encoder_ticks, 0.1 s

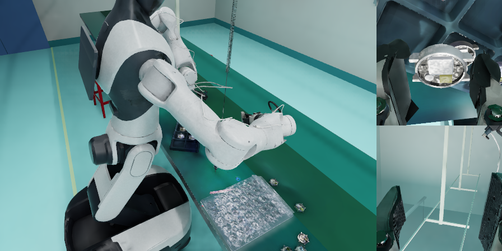R joints -34 -17 22 -91 134 52 10, 422 -223 252, 24 86 -45, -97 23 -7, 55. L joints -12 -64 48 -107 -67 37 -6, 294 126 85, 0 -9 -100, -4 -100 9, 40. Camera -228 -853 886, 36 69 -62, 88 -47 0
1661,1852,2297,1018,3574,2635,2158,55,1912,1318,2591,826,1288,2473,1975,40

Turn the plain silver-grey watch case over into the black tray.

1663,1853,2294,1018,3574,2634,2159,56,1938,1323,2610,829,1293,2475,1998,30
